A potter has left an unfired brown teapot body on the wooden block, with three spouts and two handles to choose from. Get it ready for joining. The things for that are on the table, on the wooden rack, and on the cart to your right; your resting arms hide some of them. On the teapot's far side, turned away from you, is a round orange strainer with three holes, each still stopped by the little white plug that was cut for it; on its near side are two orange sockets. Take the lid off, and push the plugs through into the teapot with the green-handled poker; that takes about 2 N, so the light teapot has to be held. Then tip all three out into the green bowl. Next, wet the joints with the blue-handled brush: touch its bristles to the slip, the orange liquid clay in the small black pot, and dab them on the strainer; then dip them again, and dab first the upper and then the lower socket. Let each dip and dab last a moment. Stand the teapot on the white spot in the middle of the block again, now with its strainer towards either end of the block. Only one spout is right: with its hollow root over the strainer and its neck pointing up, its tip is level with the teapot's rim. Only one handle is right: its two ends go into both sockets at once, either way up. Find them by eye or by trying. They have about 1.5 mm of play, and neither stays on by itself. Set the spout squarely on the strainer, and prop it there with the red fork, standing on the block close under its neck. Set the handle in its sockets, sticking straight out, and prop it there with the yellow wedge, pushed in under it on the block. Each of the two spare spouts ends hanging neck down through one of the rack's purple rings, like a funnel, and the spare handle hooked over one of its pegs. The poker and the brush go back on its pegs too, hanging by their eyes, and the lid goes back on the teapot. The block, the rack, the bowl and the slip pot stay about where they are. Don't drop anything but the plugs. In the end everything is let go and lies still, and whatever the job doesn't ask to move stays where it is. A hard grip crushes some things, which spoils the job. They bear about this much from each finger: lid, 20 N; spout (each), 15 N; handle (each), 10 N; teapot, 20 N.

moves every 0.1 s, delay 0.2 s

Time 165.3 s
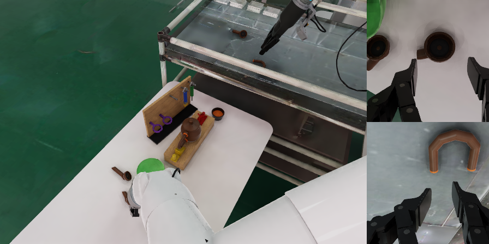C552 R583670479464593509474499403023e653572433 L448719334471592527501529404051e497594260

R504505501500498499500
R503504503
R502502502
hold
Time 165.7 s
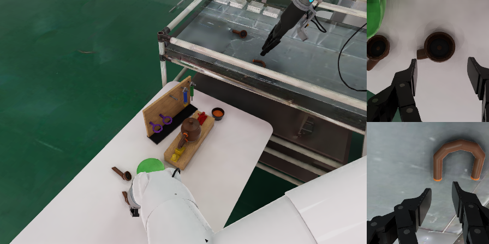C552 R585672480466594508477500403023e652572433 L448719334471592527501529404051e497594260

hold
R499501498
R499501498
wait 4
R499504500 L499504501
R497507501500499500500 L498507502500500501500
R495514501 L497513505
